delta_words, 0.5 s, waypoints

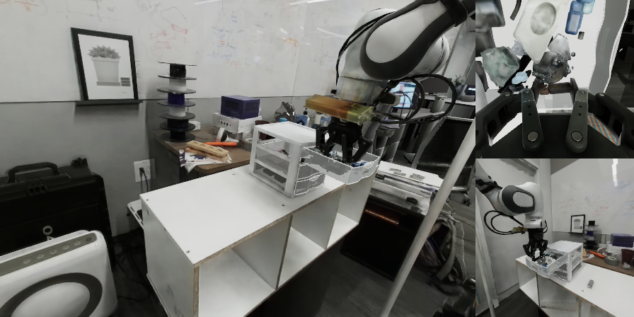R 265 227 544, -5 100 -3, 59 1 -81, 47. Camera 359, 3 38 92, 100 -8 0

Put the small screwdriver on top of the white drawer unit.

R left 27 up 85 away 49 tipright 1 close 40
